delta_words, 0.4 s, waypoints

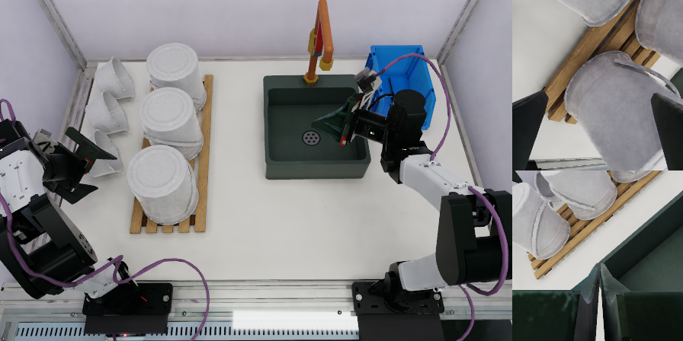R 129 723 520, -87 9 48, 47 44 76, 0. L -382 812 446, 25 82 52, 55 -56 62, 87. Camera 943, -1 88 48, 100 1 0

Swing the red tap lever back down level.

R right 43 up 24 away 33 tipnear 7 cw 2 tipleft 8 L left 16 up 10 away 9 tipaway 8 cw 7 tipleft 7 close 1
